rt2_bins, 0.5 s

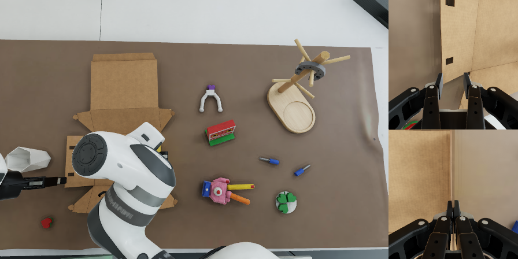R 470 116 87, 0 -13 -99, 5 -99 13, 4. L 392 430 70, -1 -44 -90, 7 -90 44, 36. Camera 462 0 751, 15 -2 -99, 1 -100 2

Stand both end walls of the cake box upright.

0 128 128 128 128 128 128 255 127 129 127 127 127 128 149
